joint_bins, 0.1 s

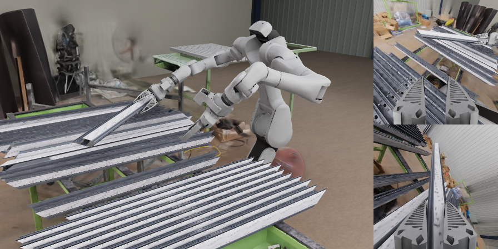R joints -100 -69 14 -137 7 -37 12, 574 -287 328, 86 18 -47, 50 -40 77, 57. L joints 78 79 -23 -107 -54 59 -53, 507 316 382, 43 -55 -71, -66 -73 16, 77. Camera 1019 1682 955, -33 -88 -34, -94 35 0

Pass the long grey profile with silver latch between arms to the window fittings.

130 123 117 127 120 138 121 34 126 131 127 125 123 131 124 166
